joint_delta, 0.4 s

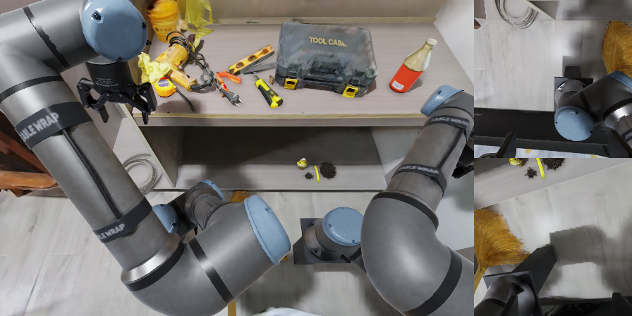R joints -131 -68 -116 -98 99 -29, 149 -528 -77, -5 25 -97, -22 -95 -23, 88. L joints -53 -55 -86 -132 101 34, 168 305 163, -16 12 -98, 3 -99 -12, 88. Camera -193 35 622, 50 1 -87, 1 -100 -1

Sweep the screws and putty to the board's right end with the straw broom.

R480476484474487498500 L401499460511517412500
